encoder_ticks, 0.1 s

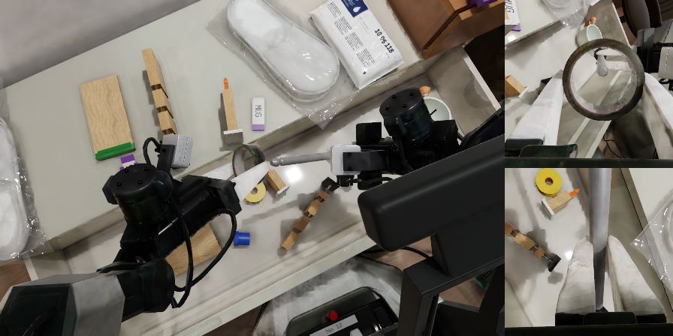R joints 36 106 -40 -41 -4 -54, 334 -77 73, 41 46 -79, 90 -33 28, 14. L joints -21 94 -41 -45 -38 -15, 358 83 168, 27 -87 -42, -43 -49 76, 61. Camera 251 119 762, 17 -7 -98, -40 -92 0
2457,3258,1590,1578,2008,1428,14,1811,3121,1587,1532,1614,1880,61

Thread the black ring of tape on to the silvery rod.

2459,3249,1589,1573,2009,1419,0,1797,3128,1597,1499,1619,1856,21
